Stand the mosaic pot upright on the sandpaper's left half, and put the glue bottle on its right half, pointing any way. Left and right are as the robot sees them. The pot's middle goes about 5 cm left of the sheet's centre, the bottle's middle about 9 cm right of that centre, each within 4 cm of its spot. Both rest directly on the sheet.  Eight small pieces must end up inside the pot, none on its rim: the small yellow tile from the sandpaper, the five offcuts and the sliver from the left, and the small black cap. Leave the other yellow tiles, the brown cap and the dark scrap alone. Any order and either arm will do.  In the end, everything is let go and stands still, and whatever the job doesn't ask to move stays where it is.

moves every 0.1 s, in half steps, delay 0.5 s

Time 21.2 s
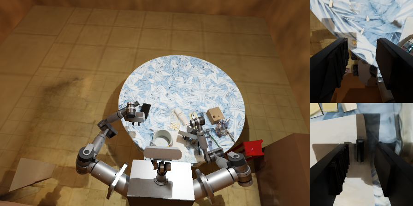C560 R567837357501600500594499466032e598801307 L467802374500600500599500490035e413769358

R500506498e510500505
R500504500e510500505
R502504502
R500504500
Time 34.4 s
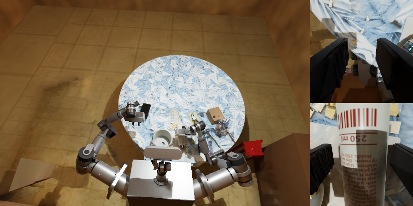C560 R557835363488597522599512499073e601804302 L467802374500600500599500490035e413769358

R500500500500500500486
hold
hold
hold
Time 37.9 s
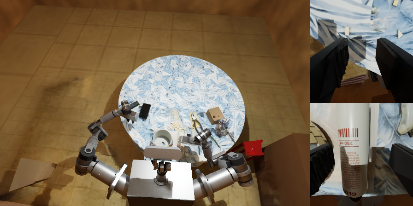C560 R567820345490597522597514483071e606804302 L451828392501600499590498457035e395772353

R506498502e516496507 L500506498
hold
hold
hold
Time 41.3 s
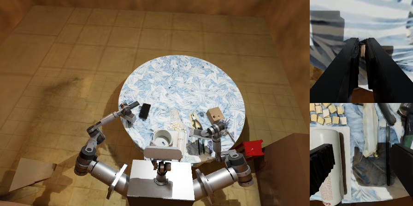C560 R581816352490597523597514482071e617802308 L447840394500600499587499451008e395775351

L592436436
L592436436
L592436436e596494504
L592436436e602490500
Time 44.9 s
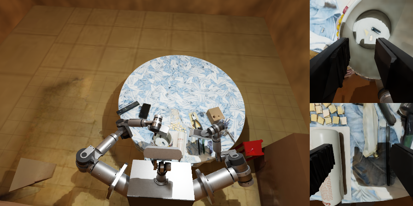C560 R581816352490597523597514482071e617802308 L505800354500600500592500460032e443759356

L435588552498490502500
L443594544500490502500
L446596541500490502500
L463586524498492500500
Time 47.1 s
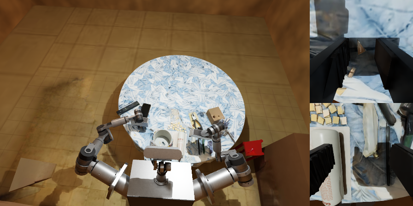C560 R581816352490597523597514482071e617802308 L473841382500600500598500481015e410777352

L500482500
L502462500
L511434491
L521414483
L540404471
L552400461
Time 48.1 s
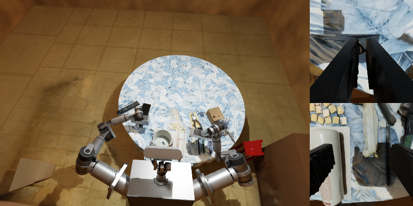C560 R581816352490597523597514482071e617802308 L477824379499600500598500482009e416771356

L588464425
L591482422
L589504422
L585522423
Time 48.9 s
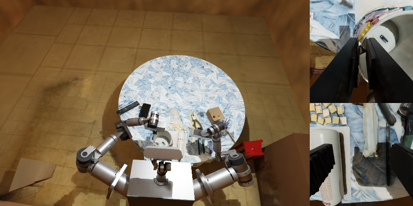C560 R581816352490597523597514482071e617802308 L509801351500600499598500480009e447763352

L496564500
L498542500
L500520500
L498504500e496492508
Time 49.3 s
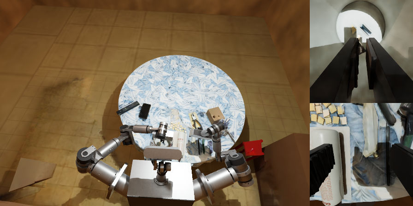C560 R581816352490597523597514482071e617802308 L519818343501600499598499480009e452766346

Le497490510
hold
hold
hold
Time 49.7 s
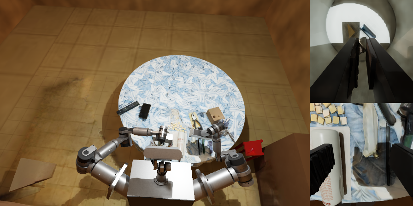C560 R581816352490597523597514482071e617802308 L518828343500600499598500481009e450770345

L500500500498500500509
L500500500498500500509
L500480500500502500500
L500462500500504500500e503468520
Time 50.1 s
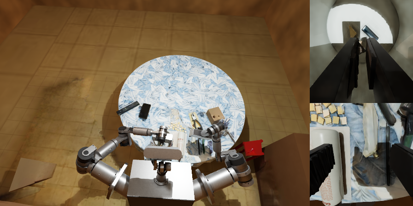C560 R581816352490597523597514482071e617802308 L517828343499600499598501480009e449769346

L502432500500508500500e508452526
L500408504502510500500
L485398513500514498510
L465396524500516498510
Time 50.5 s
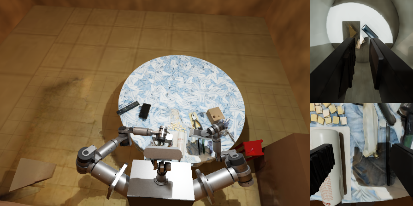C560 R581816352490597523597514482071e617802308 L518827343499600499598501480017e450767347

L435434544500516498500
L411472558500516498500
L398502564498512500500
L398516562498512500500
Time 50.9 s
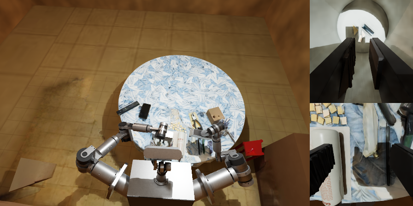C560 R581816352490597523597514482071e617802308 L515807344499600499596500471026e448759353

L403540558500512500500
L409556556500512500500
L419576547498512502500
L426588541498512502500
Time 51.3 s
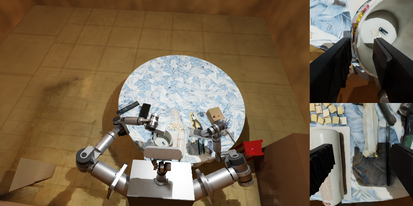C560 R581816352490597523597514482071e617802308 L500801355500600500592499461027e436757359

L434594534498512502500
L440594532500512500500e438542470
L459586521500510500500e460540470
L477578509498506502500
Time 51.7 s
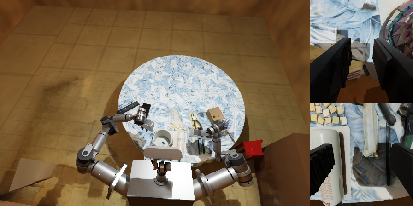C560 R581816352490597523597514482071e617802308 L481812367500600499588499452027e416763360

L488556503498506502500
L494540500
L498520500
L500506498
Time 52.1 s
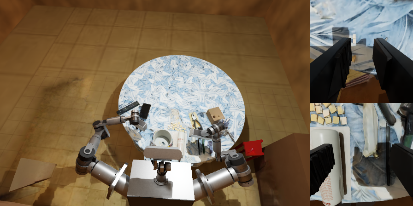C560 R581816352490597523597514482071e617802308 L469831373500600499583500444027e404770356

hold
hold
hold
hold
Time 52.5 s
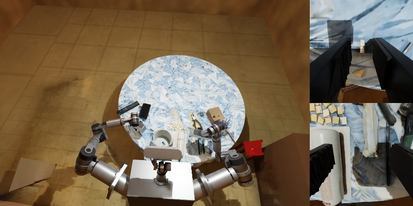C560 R581816352490597523597514482071e617802308 L468839374499600499582500442027e402774353

L500504500500508498500
L500510500500514498500
L498510500500508500500
L498508500
L500506500500500500479
L500502500500500500479
L500500500500500500495
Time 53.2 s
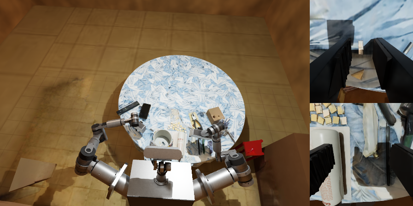C560 R581816352490597523597514482071e617802308 L469840373501600499578499437027e401774353

hold
hold
hold
L500482500
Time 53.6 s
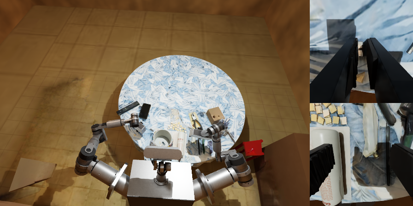C560 R581816352490597523597514482071e617802308 L469841373500600499578499437006e401774353

L500462500
L512434495
L521414489
L541402481
L554398473
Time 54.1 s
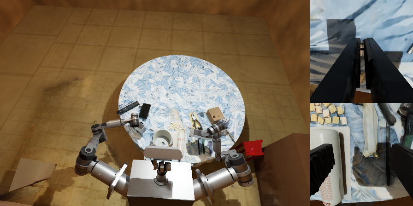C560 R581816352490597523597514482071e617802308 L468841373500600499578500437005e402773354

L564402466
L568406464e587472513
L581424455e598476502
L593440446
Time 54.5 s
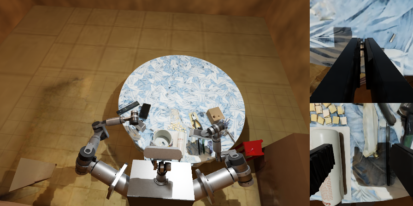C560 R581816352490597523597514482071e617802308 L471824371499600499578500437005e407769357

L597464440
L602482438
L600508438
L597524440
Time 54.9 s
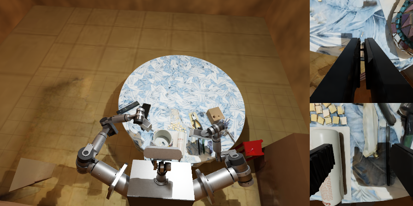C560 R581816352490597523597514482071e617802308 L486805363500600499578500437005e424762360

L564564458
L533598478
L507604492
L498592496
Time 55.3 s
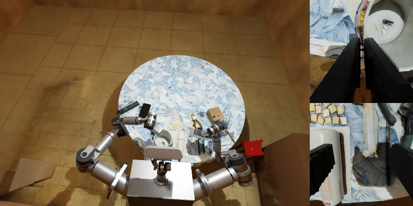C560 R581816352490597523597514482071e617802308 L507801350500600499577499437005e442759356

L498564498
L498540498
L500518500e494496506
L498504500e496490508
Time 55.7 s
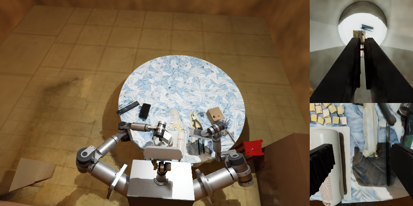C560 R581816352490597523597514482071e617802308 L516818344501600499578499437005e449763350

hold
hold
hold
L500500500500500500509
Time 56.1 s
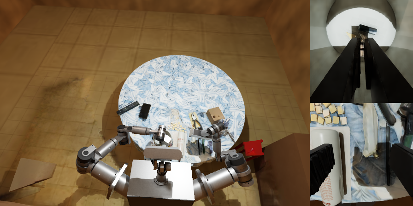C560 R581816352490597523597514482071e617802308 L516828344500600499577499437005e448768348

L500500500500500500509
L500480500
L500462500
L502430500500504500500e509456521
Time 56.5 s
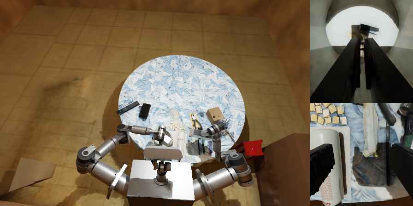C560 R581816352490597523597514482071e617802308 L516828344500600499577499437005e447767349

L502406500e514440525
L481396513502506498527
L459398519500508498527
L426436533500506500507
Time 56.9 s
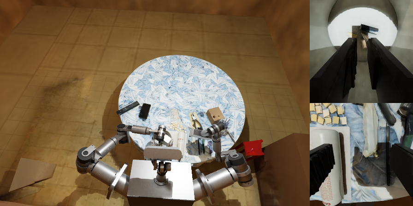C560 R581816352490597523597514482071e617802308 L516824344500600499577500437013e448764350

L400474542502504500500
L388506543500504500500
L388518543500504500500
L392540541500504500500
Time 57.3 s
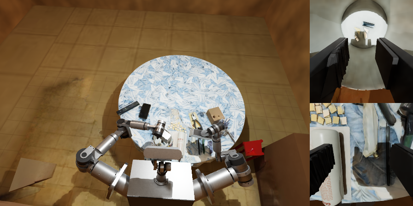C560 R581816352490597523597514482071e617802308 L512804345500600499575499433041e445757356

L400558538500504500500e393554487
L408576534498504500500e400560472
L418588527498504500500
L425594525
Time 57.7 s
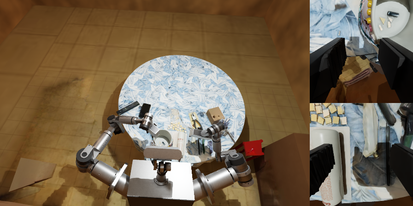C560 R581816352490597523597514482071e617802308 L490802355500600500572500431041e427759360

L431594522500504502500
L451586513
L468578506
L484556503498502502500e486528475
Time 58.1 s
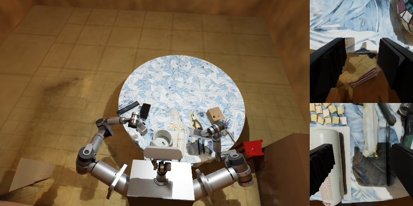C560 R581816352490597523597514482071e617802308 L471817362501600499569499428041e407768357

L492540498e497524480
L502520498
L500506498
hold
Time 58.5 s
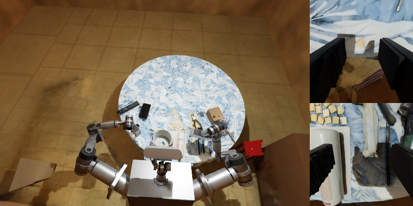C560 R581816352490597523597514482071e617802308 L462834365501600500568499426041e394774351

hold
L500506498502496498500
L500512498502490498500
L498512498500494500500
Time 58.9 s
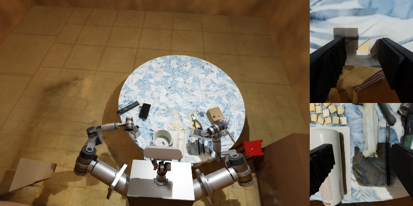C560 R581816352490597523597514482071e617802308 L460840366500600499567500426041e393777349

L500508498
L500504498500500500472
L500502500500500500472
L500502500500500500490
hold
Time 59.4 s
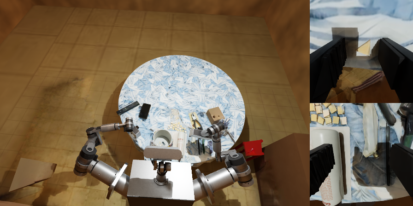C560 R581816352490597523597514482071e617802308 L460841365500600500570500429041e392778348

hold
hold
L500480500500500500506
L502462498
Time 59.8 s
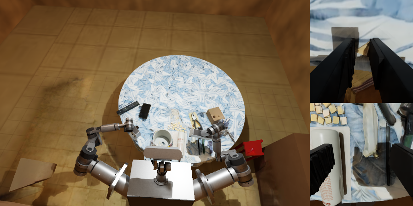C560 R581816352490597523597514482071e617802308 L460842366500600501570500429018e392778348

L518434495
L527412490
L551402485
L567402480e592482528
L579404475e606480524
L582408471
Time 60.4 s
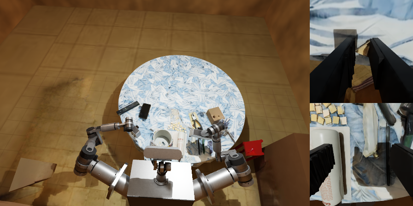C560 R581816352490597523597514482071e617802308 L460835365499600500570501429018e396776350

L592422468
L600438466
L608462461
L614478459
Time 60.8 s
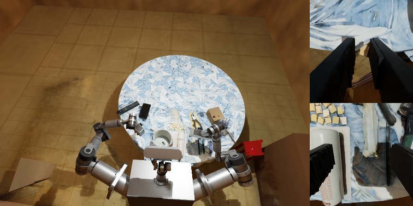C560 R581816352490597523597514482071e617802308 L473814360500600500570500429018e411771356

L612502457
L610520457
L572564470
L539598484
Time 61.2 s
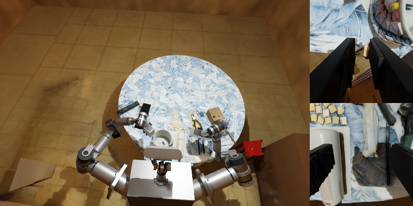C560 R581816352490597523597514482071e617802308 L493801353500600500570500429018e433764357

L512604493
L502592496
L496566498
L496542498e490504503
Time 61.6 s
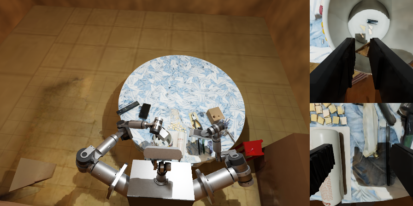C560 R581816352490597523597514482071e617802308 L515806344502600500570498428018e448762352

L498518500e495492508
L498504502
hold
hold
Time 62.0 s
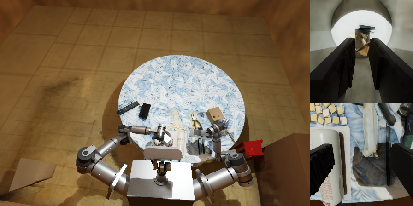C560 R581816352490597523597514482071e617802308 L516826343500600499570499429018e448768348

hold
L500500500498500500514
L500500500498500500509
L498480500
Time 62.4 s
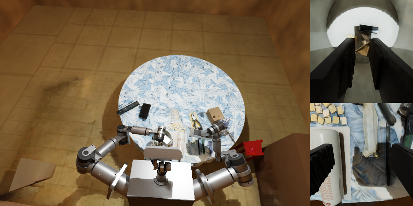C560 R581816352490597523597514482071e617802308 L516828344500600500570500428018e447768348

L500460500500498500500
L502426500500494500500e513454521
L502400500e518438525
L486394527500494500500
L467400548500490500500
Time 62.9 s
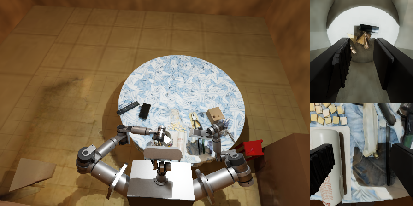C560 R581816352490597523597514482071e617802308 L516825344500600499570500429028e448765350

L444440574500492498500
L427480591500494498500
L418510597500492500500
L422524595498492500500
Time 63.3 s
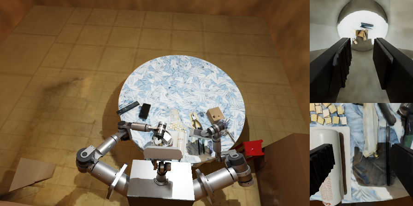C560 R581816352490597523597514482071e617802308 L513806347499600499573500432028e446758355

L423546589498490500500
L427560585500490500500
L431574578498492502500
L434582574498492502500
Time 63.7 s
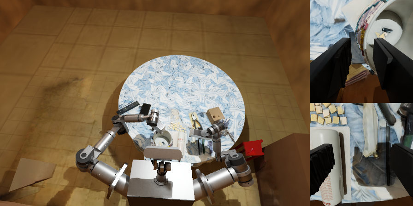C560 R581816352490597523597514482071e617802308 L500801363500600499576500436028e437755360

L438584570498492500500
L440584566500492500500e467534486
L457582545500494502500e483536483
L473580524498494500500
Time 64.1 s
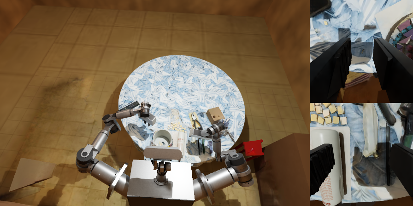C560 R581816352490597523597514482071e617802308 L485815383500600499580499440028e421760362

L487558511
L494542500
L498520500
L500506500
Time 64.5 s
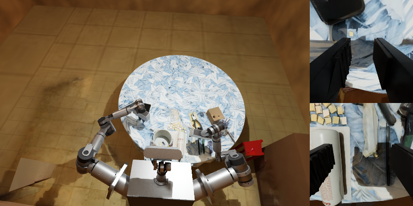C560 R581816352490597523597514482071e617802308 L474831395500600500583500445028e415764360

hold
hold
hold
L500506500
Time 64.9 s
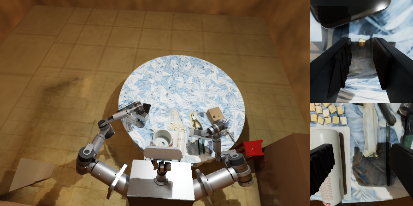C560 R581816352490597523597514482071e617802308 L473840396500600499584499446028e414768358

L500512500
L498510500
L498508500
L500504500500498502479
L500502500500498502479
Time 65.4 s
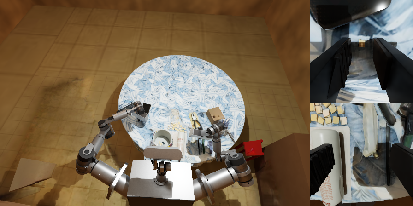C560 R581816352490597523597514482071e617802308 L473840396500600499584499446028e414768358

L502502498500500500495
hold
hold
hold
